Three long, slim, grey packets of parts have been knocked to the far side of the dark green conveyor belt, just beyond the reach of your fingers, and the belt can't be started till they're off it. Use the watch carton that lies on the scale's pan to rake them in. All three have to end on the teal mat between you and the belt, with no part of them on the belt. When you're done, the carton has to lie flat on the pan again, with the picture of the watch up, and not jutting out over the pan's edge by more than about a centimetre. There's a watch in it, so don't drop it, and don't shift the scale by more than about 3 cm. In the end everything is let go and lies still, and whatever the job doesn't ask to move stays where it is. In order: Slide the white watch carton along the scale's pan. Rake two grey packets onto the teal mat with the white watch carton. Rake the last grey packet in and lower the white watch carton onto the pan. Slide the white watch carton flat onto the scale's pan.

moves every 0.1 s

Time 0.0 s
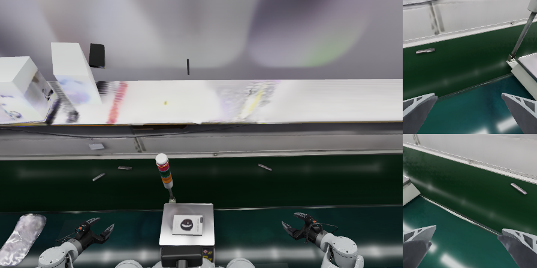C548 R609749334458558570586501550080e590729229 L382749329529558576594499465079e398744216

R495500505500498499500e502499503
R480500518500493498500e508496510
R458500534501487496500e515491520
R435500545501480494500e521487530
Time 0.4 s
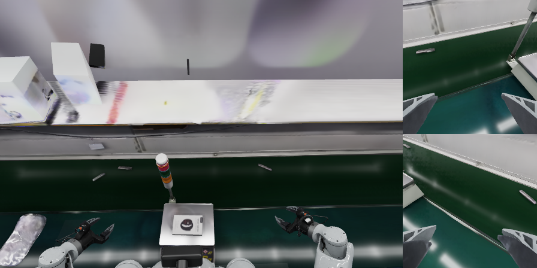C548 R602749341455559567582499557080e593728232 L382749329529558576594499465079e398744216

R414504546501475492500e524482540
R397508539501471492500e524477547
R386514523499469492500e521472552
R383520505498469492500e517469555
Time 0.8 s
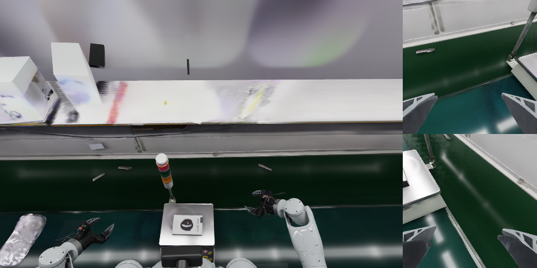C548 R564752358440564548556491582080e602719249 L382749329529558576594499465079e398744216

R387526485496470493500e511467556
R400531467495472493500e505466554
R417533455494475494500e500466550
R435533448492478494500e496469544
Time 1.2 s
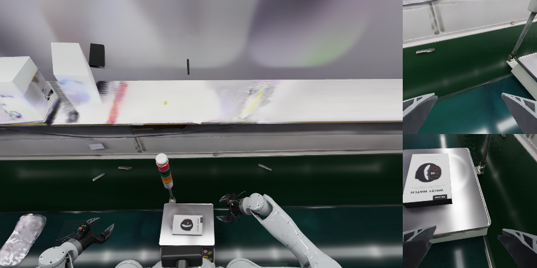C548 R521765348433573516517493598080e606705272 L382749329529558576594499465079e398744216

R453530449492483494500e494474537
R471521460494488496500e494478526
R485510476497493497500e496486515
R495504491499497499500e498495506
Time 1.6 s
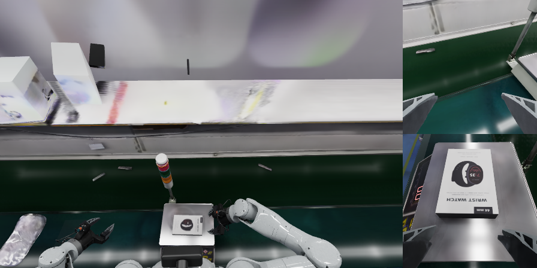C548 R509772335436577501502500600080e604698282 L382749329529558576594499465079e398744216

R498501497
hold
hold
hold
R497505501500500500492 L505503501503504506500
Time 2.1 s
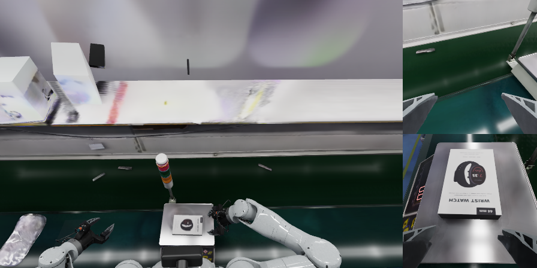C548 R509772334435576501502500600078e604697282 L382749329528558576593502464079e398744216

R494509501500500500492 L510507501506509511500
R496508498500500499495 L509506500504506507500
R495509498499500499492 L509507500504506507500
R493511498499500500492 L510508501506509511500
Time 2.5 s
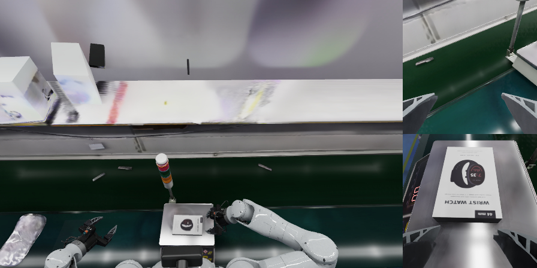C548 R506775335436577502502499600068e603695286 L386751330529555578588517455079e402745214

R496508498499500500495 L508506501504506507500
R496507498499500500491 L509506501504506507500
R493509500500500500492 L511508501507509511500
R495507499500499500495 L509506500504506507500
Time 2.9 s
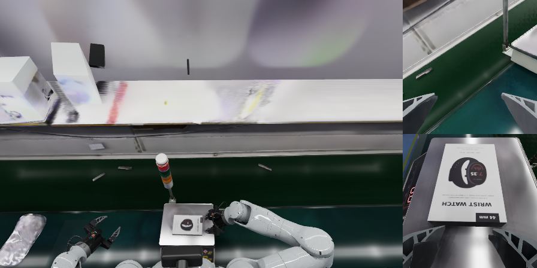C548 R504778335436576502502500600058e601694290 L389754330530553579580532449079e405746213

R494505498 L508506501504506507500
R491504500 L510507502506509511500
R494503499 L508506501504506507500
R493502499 L509506500504506507500
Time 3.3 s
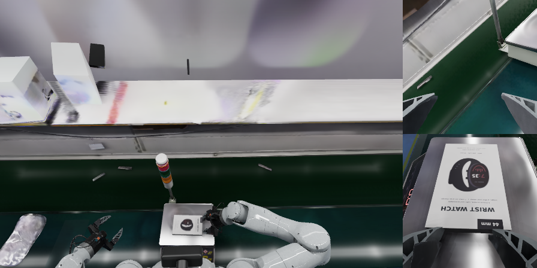C548 R502780335436576501502500600058e600693294 L392756330532551580570545444079e408746212

R490501500 L511508501507508511500
R493501499 L508506501504506507500
R493501499500498500500 L509506501504506507500
R490500500 L511507501506509511500
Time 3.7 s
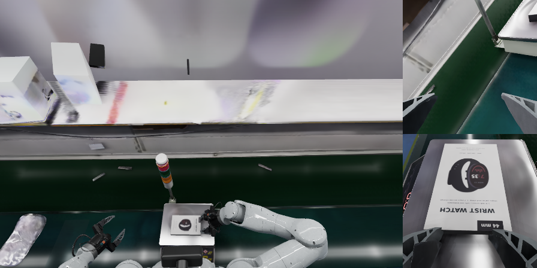C548 R499780335436576501501500600058e598692297 L395758331533549581559556442079e411747211

R492500500 L509505501504506507500
R492500500 L508505501505506507500
R490501500 L510507501507509511500
R493501499 L508506501504506507500
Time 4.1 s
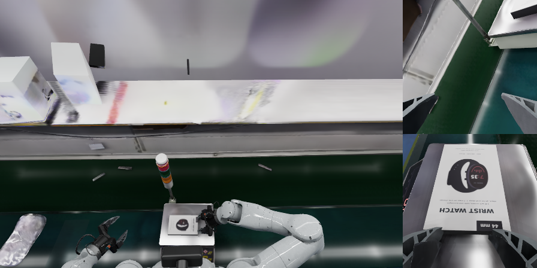C548 R495780335435576501500499600058e596691301 L399761331536547581542569441079e414748210

R493501499499498499500 L508505501504506507500
R490500500 L510507502507508511500
R493500500 L508505501505506507500
R493501499 L509504501505506505500
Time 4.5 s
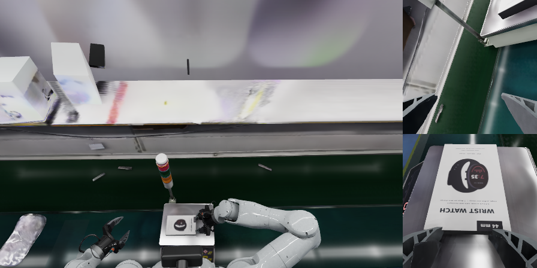C548 R492780335436577499499500600058e593690305 L402763331538545581528578444079e417749211

R490501500500499500500 L511506502507509509500
R493501499 L507506502505506506500
R493500500 L508505502505506504500
R490500500500499500500 L510507501507509506500
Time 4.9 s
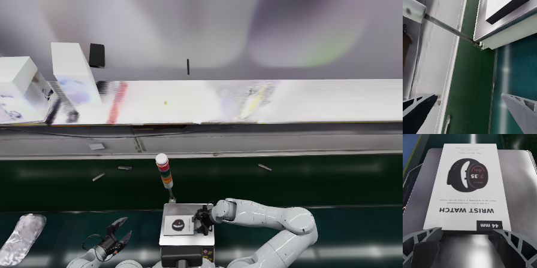C548 R489780335436577499498500600058e591689308 L406766331543542580513585448079e418751212

R492500500 L508506501505506504500
R492501499 L507506502505506503500
R491501500500499500500 L510506502508510504500e498504504
R493500499 L508505501506507502500e497501502
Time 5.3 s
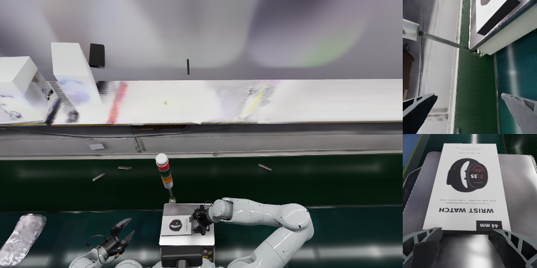C548 R486780336436577498496500600058e589689311 L409768332549537579503590456079e419753214

R492500499 L508507501505507502494
R490500499499499501500 L511508501508510502494
R492501499e490494509 L508506502506507501500
R492501500500499500500e489492509 L508506502506507500495
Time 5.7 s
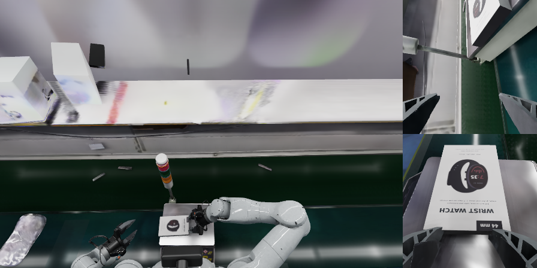C548 R482780335435576497495500600058e586688314 L412770332556531577497593464073e416753215

R492501500 L511507501508511500495e436447481
R493500500 L513512496505511500500e442452487
R492500500500498500500 L516514495505513498495e446459500
R491500500 L515515496506514497495
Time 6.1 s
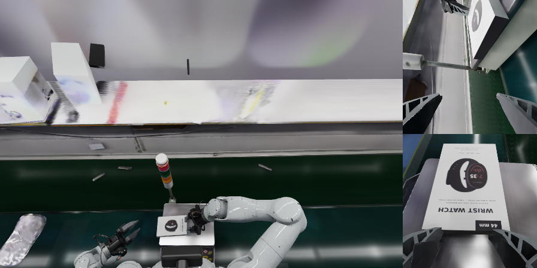C548 R480780336436577496494500600058e583687316 L417772333568522570493597476066e397739213

R492500499 L510512498504509498500
R492500499 L509510499505509497494
R490500499500499500500e488494508 L512508500508512496495e468492524
R492500500e488493507 L508509500505510497500e473492522
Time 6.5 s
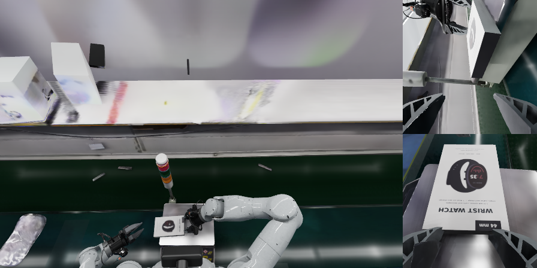C548 R476780335436577495493500600058e580686319 L421775332578513561495599486060e386736221

R493501500 L509509500504509497495
R491501500500499500500 L511509501507511497495
R492500499 L508507502506509497500e480499526
R493500500 L508506503505508497494e476492528
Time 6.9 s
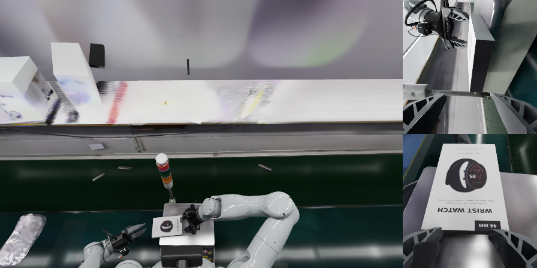C548 R474780336436577495492500600058e577685321 L424777332585505552498600495055e381737229

R493500499 L512509500505510498494
R494500499500499500500e491495504 L510508500504508498500
R498500499e493493502 L510505502503505498500e486494522
R501499501 L512504502503504499500e485490521
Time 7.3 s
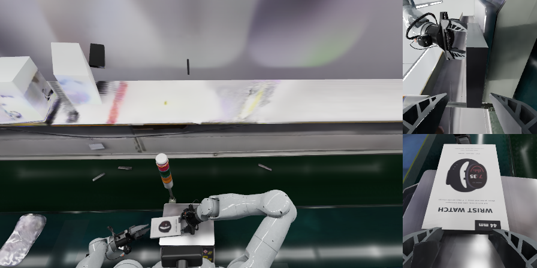C548 R472780335436577494491500600058e574683322 L429779333590499543501600502050e375736239

R501498501 L513505499502505500500
R504495501 L510503500
R507493501 L508501502e493493509
R508492502 L508501502e491489510
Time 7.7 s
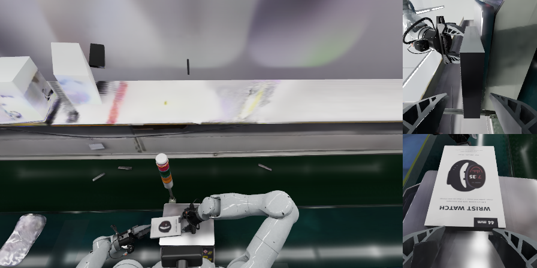C548 R473778336436577494491500600058e576682321 L432780333591497540501600503050e372734244

R507493501 L509502499
R507494501 L507501499
R506495501 L506500500
R505496502 L505500501e495494506
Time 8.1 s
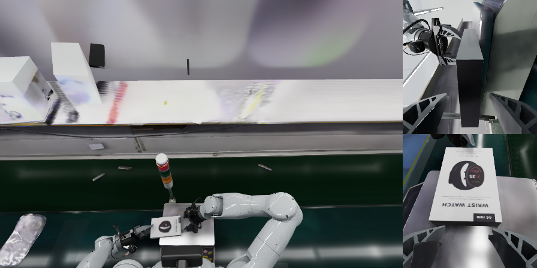C548 R475776336436577494491500600058e578681319 L435781333592498540501600503050e371733245

R505496501 L505500501e494493507
R505496501 L505501499
R504496501 L505500499
R504497501 L504500500
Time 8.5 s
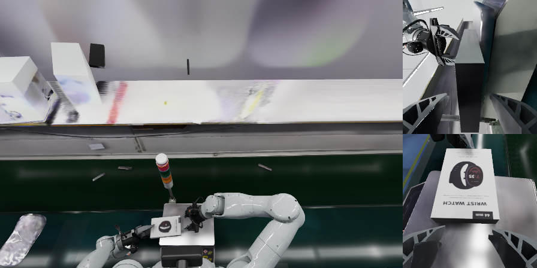C548 R477774336436577494491500600058e579680317 L436781333592498540501600503050e370731247

R504497500 L503500500
R504498500 L503500501e497496505
R503498500 L503500501e497496505
R503498500 L504501499
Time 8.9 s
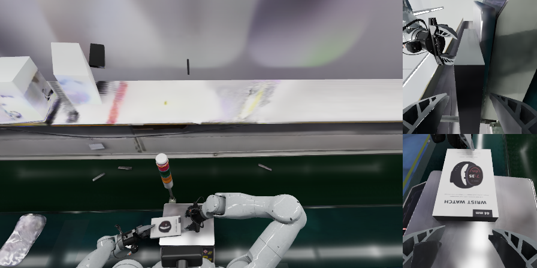C548 R478773336436577494491500600058e580680316 L437781333592498540501600503050e369730248

R503498501 L503500500
R503498501 L503500500
R503498501 L503500500
R503498501 L503500500
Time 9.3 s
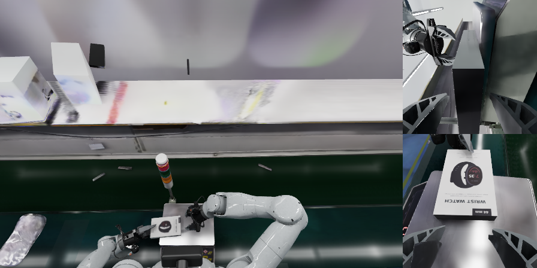C548 R479773336436577494491500600058e581679315 L438781333592498540501600503050e369730248

R503498500 L503500501
R504498500 L503500501
R504498500 L503499500e498497503
R503498500 L503499500e498497504
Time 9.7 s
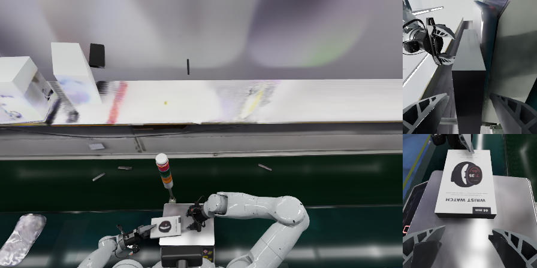C548 R480772336436577494491500600058e582679314 L439781333592498540501600503050e369730248

R502498500 L503500500
R502499500
hold
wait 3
L502500497
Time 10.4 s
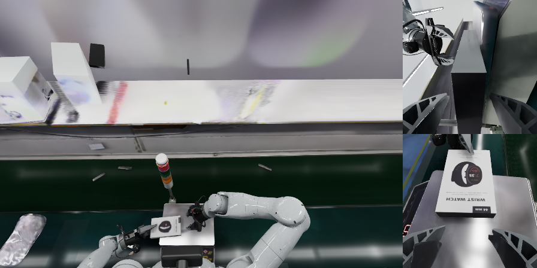C548 R480771336436577494491500600058e582679314 L440781333592498540501600503050e369730248

L504501494
L503501494500500500460
L501500497500500500460
L497491500500500500463
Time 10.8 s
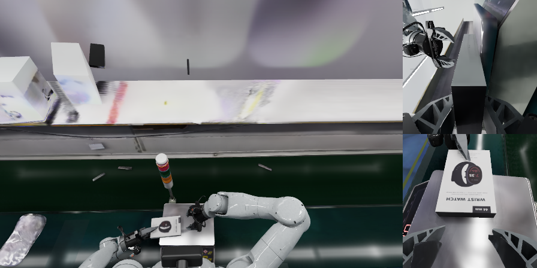C548 R480771336436577494491500600058e582679314 L441781332592497540501600503022e369730248

L493483500500500500478
L482475506501500498478
L472472511501501496478
L463471517501500495490
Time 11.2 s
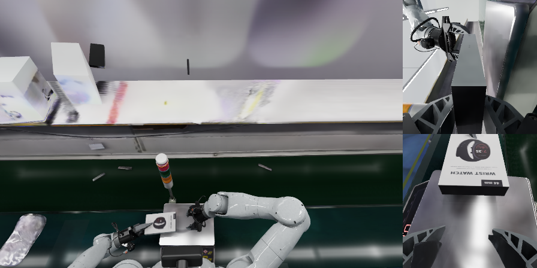C548 R480771336436577494491500600058e582679314 L433771335592494539506600503022e366722251

L458471520501500494490
L457471521501500493490
L456470523502499494490
L473482514501499497490e497496511
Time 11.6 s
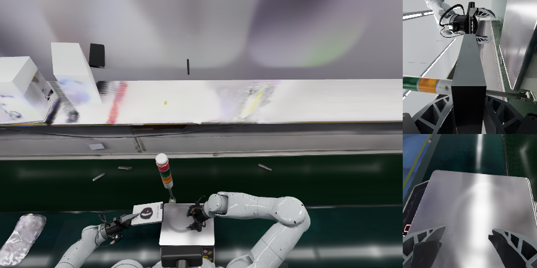C548 R480771336436577494491500600058e582679314 L417760343591485539515599504022e365720255

L490494506e498495507
hold
hold
L499498501
